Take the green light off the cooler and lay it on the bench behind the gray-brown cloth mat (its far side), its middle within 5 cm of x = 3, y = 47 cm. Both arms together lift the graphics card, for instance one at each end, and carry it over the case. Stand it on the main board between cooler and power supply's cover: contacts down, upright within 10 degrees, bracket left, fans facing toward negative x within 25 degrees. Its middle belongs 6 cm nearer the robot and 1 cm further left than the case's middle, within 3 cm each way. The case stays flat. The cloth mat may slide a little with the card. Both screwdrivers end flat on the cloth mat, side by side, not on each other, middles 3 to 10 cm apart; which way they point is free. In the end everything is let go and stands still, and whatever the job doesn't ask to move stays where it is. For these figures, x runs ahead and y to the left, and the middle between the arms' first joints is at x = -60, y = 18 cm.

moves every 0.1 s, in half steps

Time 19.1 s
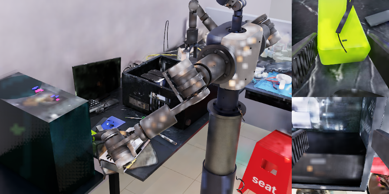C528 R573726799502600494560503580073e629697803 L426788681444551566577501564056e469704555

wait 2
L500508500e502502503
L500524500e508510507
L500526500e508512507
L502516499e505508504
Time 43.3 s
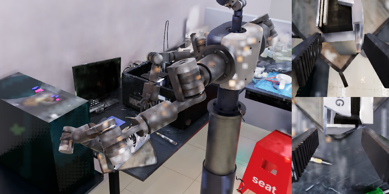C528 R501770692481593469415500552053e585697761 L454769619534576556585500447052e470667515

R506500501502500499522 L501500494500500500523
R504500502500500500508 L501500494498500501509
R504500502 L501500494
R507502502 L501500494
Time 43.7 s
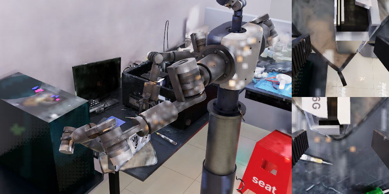C528 R501769692480593469415499552073e585697762 L455769617535576555585500447073e471666514

R507502502 L501502494
R505502504 L501500494
R504500502 L501500494
R506500501 L502502493
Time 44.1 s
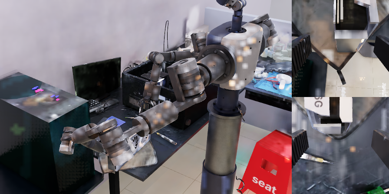C528 R502769692480593469415499552073e586697763 L455769617534576555585500447073e471666514

R507502502 L502502493
R505502504 L501500494
R504500502
hold
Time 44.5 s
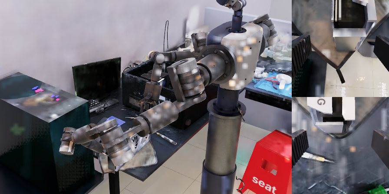C528 R502769692480593469415499552073e586698763 L455769616534576555585500447073e471666513

hold
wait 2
L506500495e505498494
L517502490502498499500e511496485
L518502487e513496483
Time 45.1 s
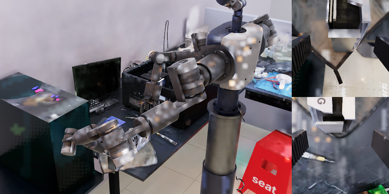C528 R503769692480593469415499552073e586698763 L457769615534575556585501447073e472666512

L510500490e506498491
hold
hold
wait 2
L516506533497498500500e491506514
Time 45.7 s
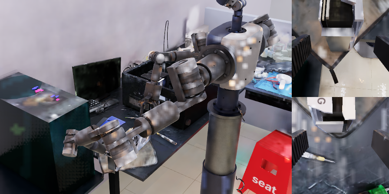C528 R503769692480593469415499552073e586698763 L458769614534575556585500448073e473665510

L554516601e469520545
L593510650e456528569
L588498627504506499500e463522562
L545494559504506499500e482510530
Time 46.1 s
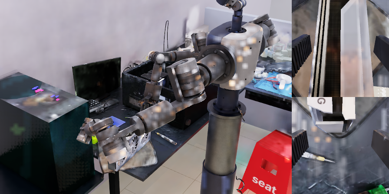C528 R503769692480593469415499552073e586698763 L473771638534575556586500448073e467670521

L511498512
hold
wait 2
R503502498e503502500
R511502495e505506504
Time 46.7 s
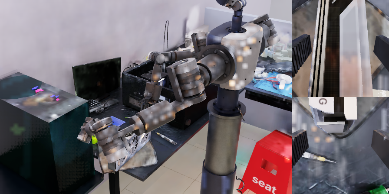C528 R503769692480593468415500553073e587698763 L474771639534575556585500448073e466670522

R512502493500498500500e507506502
R506502495e504504502
hold
hold
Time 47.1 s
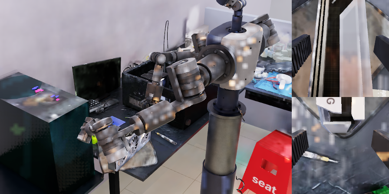C528 R505769691481593468415500552073e586698762 L474771639534575556585500448073e466670522

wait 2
R484504482e490500480
R456516436e466496433
R443522398e452490397
R459514406e462488411
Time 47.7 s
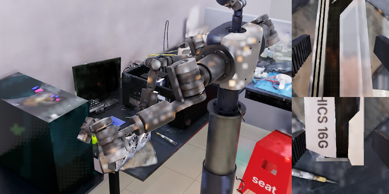C528 R497773679481593469415500552073e581697751 L474771639534575556585500448073e466670522

R486502451e485494459
R499498486
hold
hold
hold
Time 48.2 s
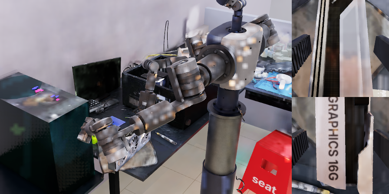C528 R496773674481593468414500551073e579697746 L474771639534575556585500448073e466670522

R500500500500500500462 L500500500500500500462
R500500500500500500462 L500500500500500500462
R500502500500500500472 L500500500500500500472
R500500500500500500484 L500500500500500500485
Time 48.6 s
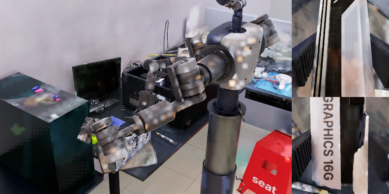C528 R495773675480593469414499552052e579697746 L474771639534575556585500448052e466670522

R500500500500500500484 L502500499500500500485
R500500500500500500484 L500500500500500500485
R501488502 L500488503
R501474504 L501474504
R503452515 L504452512
R505432524 L504432522
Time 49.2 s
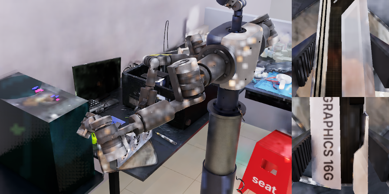C528 R497766676482593468414501552052e579694749 L475764641535575555585499448052e466667522

R507416537 L506414535
R509406546 L510402545
R511404552 L512400551
R513406555 L513404552
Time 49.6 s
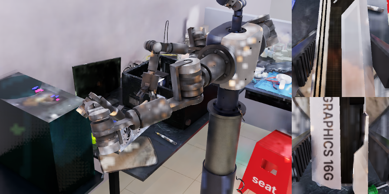C528 R500747685482593468415501552052e578687758 L479745649535575555585498448052e463661524

R514412557 L516408553e483486527
R514414557 L517410554e482488533
R517416557e507452554 L521414556
R517418557e512452553 L520418555
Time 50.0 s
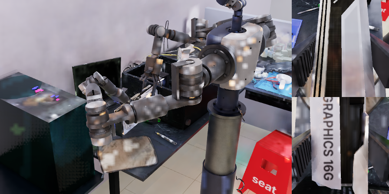C528 R504729695482593468414501552052e579679768 L483727660535576555585499448052e459657532

R516420563 L521418556
R518420561 L522418558
R519422560 L522420558
R519426560 L521422556e481478559
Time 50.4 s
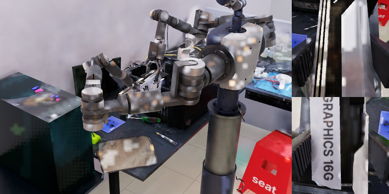C528 R509713707481593468414501552052e582670777 L488711672535576555585499448052e454650543

R524432557 L526430553e485482558
R526438553 L531436552
R521462542 L523460538
R515482531 L516482528
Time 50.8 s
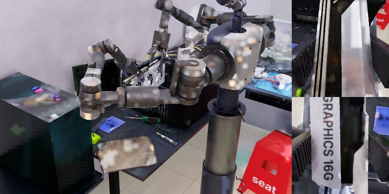C528 R514702716481593468414500552052e585665784 L493700681535576556585499448052e452646553

R514490527 L515490524
R513492525501502502490 L514490522
R515492524 L514490522500502500490e495504531
R511494519 L509494516e497508522
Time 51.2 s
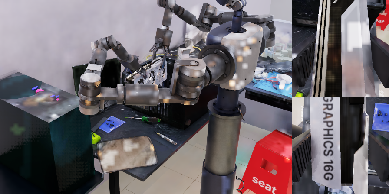C528 R517701720480593468415500553052e588665787 L496698685535576555585499447052e451645559

R511498519 L511498519
R515502521500502500490 L514502522500502500490
R516502525 L515502524
R516502525 L515502524
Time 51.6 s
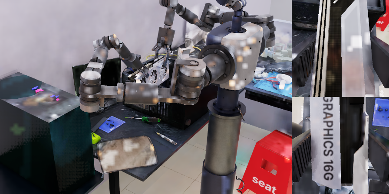C528 R520701724480593468415500553052e592665790 L499699690536576555584499446052e451645564

R516502525 L517502523
R516504525 L517502523
R516504525500502500490 L515502524500502500490
R511502519 L509502516
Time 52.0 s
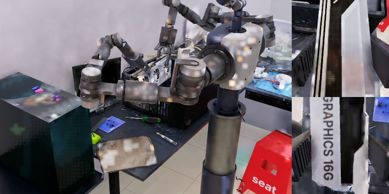C528 R523701729480593468416500554052e595666794 L502699694536576555584499446052e450644569

R511500519 L509502516
R515502521 L513502521
R516504525500502500490 L517502523
R517502527 L517502523500502500490
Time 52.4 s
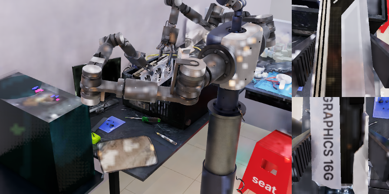C528 R527702733480593468416500554052e599667797 L504700699536576555584499445052e451643574

R516502525 L515502524
R516502525500502500490 L515502524
R516504525 L515502524500502500490
R510502517 L509500516
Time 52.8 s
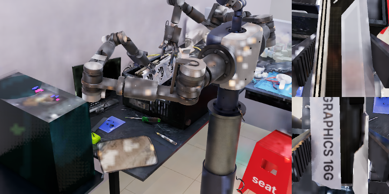C528 R530702738479593468417500555052e603668800 L507700703537576554583499445052e451643580

R511502519500502500490 L509500516
R517502523 L513502521
R518502524502502499490 L515502524500502500490
R516502525 L515502524
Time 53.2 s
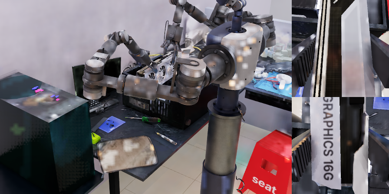C528 R533703742479593469417500556052e607668803 L510701708537576554583499444052e452642585

R516502525e530492520 L515502524e507480527
R517504527500502500490e533492521 L515502524500502500490e507478527
R518504529 L514502522
R513502518 L509502516
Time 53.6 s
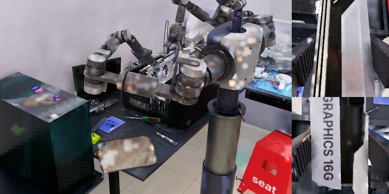C528 R536703746479593469418501557052e612667806 L513701712538576554582499443052e453640590

R512502516500502500490 L509502516
R514502522 L513500521501502502490
R516502525 L514502522
R517502527500502500490 L515502524e510480527
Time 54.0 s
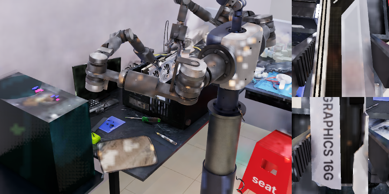C528 R538704750479593469418500557052e616668808 L515702716538575554582499443052e454639594

R517502527 L515502524e511478529
R519504526500504500490 L512502523498502501490
R518504524e532488516 L515502524
R511502519e524486512 L509500516
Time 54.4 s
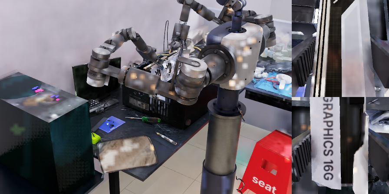C528 R542704755478592469418500558052e623667811 L519702721538576553581499442052e456636600

R513500521 L511502515
R515502521 L513502521
R516502525 L514502522500502500490e513482525
R517502527502502499490 L515502524e514480527
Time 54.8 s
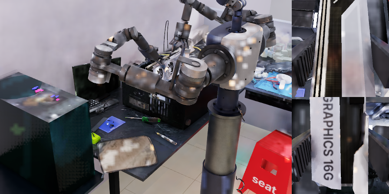C528 R545705759478593469419500558052e627667813 L522703726539576553581499441052e458635605

R519504526 L512502523
R518502524500502500490 L513502525
R518502524e534488512 L515502524500502500490
R513502518e526486508 L509502516
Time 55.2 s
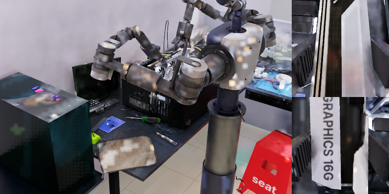C528 R548705763478593469419500559052e632666814 L524703730539576552580499441052e461634610

R513502521 L509502516
R515502524500502500490 L511502522501502502490
R519502526 L515502524e516488525
R519504526 L515502524e516488525
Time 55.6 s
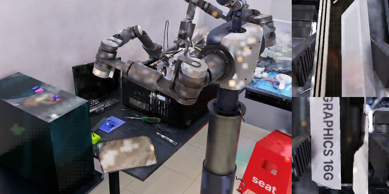C528 R552706768478593470420500560052e637665816 L527704735540576552580499440052e463633615

R518504524503502500490 L512504523
R518502524 L513502525500502500490
R519502526 L515502524
R513502518e524486505 L509502516
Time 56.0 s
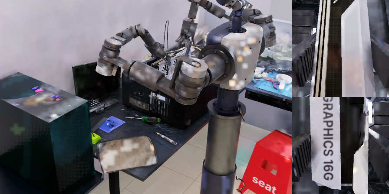C528 R555706772477593470421500561052e642664817 L530704739540576552579500439052e466634620

R512502516500502500490e526486506 L511502515
R517502523 L513502521
R519502526 L515502524500502500490
R518504524 L515502524
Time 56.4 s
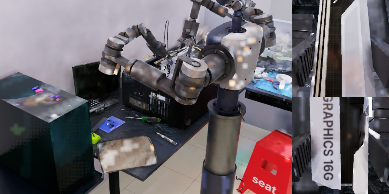C528 R558706776477593471421500561052e648663818 L533705744540576551579500438052e469634624

R518504524 L513502525
R519502526500502500490 L515502524
R519502526 L515504524
R513502518 L509502516500502500490
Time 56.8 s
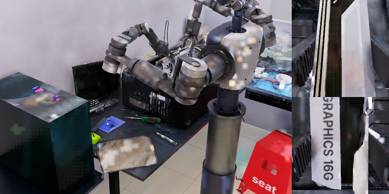C528 R561707781476593471422500562052e653662818 L536705748541576551578500438052e473635629

R512502516e520486503 L509502516
R515502521e524484502 L511502522
R518502529 L515502524
R517502527 L515502524
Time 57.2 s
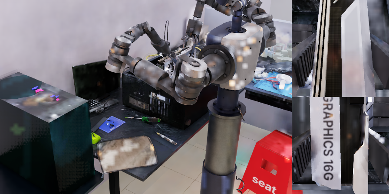C528 R564707785476593470422500562052e657660819 L539706753541576551578500437052e476636633

R518504524 L515502524
R518504524500502500490 L513502525
R519502526 L513502525500502500490
R513502518 L510502517
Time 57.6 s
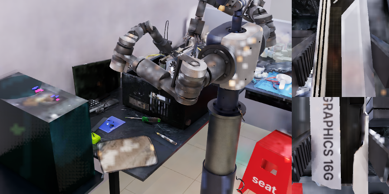C528 R567708789476592470422500563052e662660819 L542706757542576550577500437052e480638637

R511508515 L508510514
R512516516 L509516516
R513518518 L512518516e517504517
R514520519e522492499 L510518517e517504517
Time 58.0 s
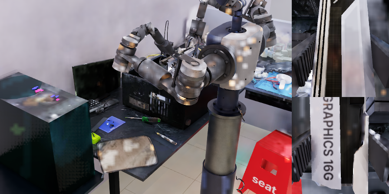C528 R569711792476593470422500563052e664660818 L544709760542576550577499437052e483639640

R508512511e514490499 L505512511
R505514506 L502516503
R502524503 L498524501
R503528500 L500528500
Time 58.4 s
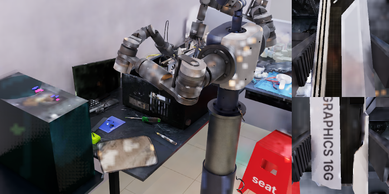C528 R570715794476592470422500563052e667660818 L545713762542576550577500437052e484641641

R503528500 L500528500
R503528500 L497528500
R503528500 L499528498
R503524500 L498522501
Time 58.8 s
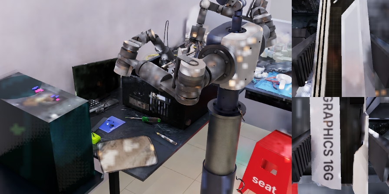C528 R570720794476592470422500563052e668662818 L545719761542576550577500437052e484644641

R503524500 L498524501
R503526500 L498528501
R503528500 L500528500
R503528500 L500528500
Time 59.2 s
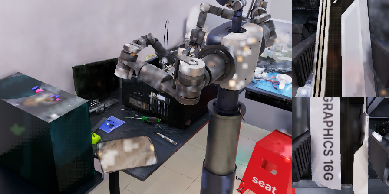C528 R570726794476592470422500563052e669663817 L545725762542576550577500437052e484648642

R503528500e504496499 L499528498
R503528500e504494499 L497528500
R502522503 L500524500
R501524502 L500522500
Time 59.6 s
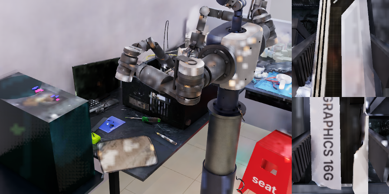C528 R571732794476592470422500563052e670664817 L545730761542576550577499437052e484652642

R503526500 L498526501
R503528500 L498528501
R503528500 L498528501
R503528500 L498528501
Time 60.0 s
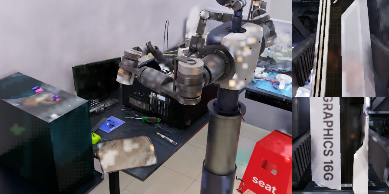C528 R571738794476592471423500563052e671665817 L545736762542576550577500436052e485656642

R503530500 L500528500
R502524499 L499524498
R502524499 L497524500
R501526502 L498526501
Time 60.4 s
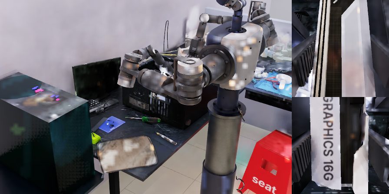C528 R571743794476592471423500563052e671667816 L545741762542576550577500436052e485659642

R501528502 L500528500
R503528500e500498500 L498528501
R503528500e500496500 L498528501
R501524502 L500526500
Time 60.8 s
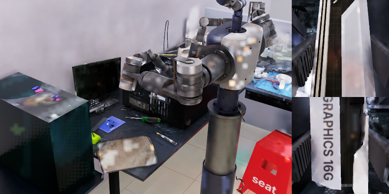C528 R571749794476592471422500563052e672667816 L545747762542576550577500437052e487664643

R502522499 L500522500
R503514500 L498514501
R501512502 L498512501
R500514500 L498514501
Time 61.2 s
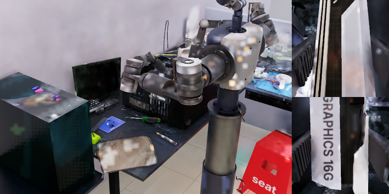C528 R571752794476592471423500563052e672668816 L545750762542576550577500436052e487666643

R502516499 L499516498
R501514502 L500516500
R500514500 L498514501
R502512499 L498512501
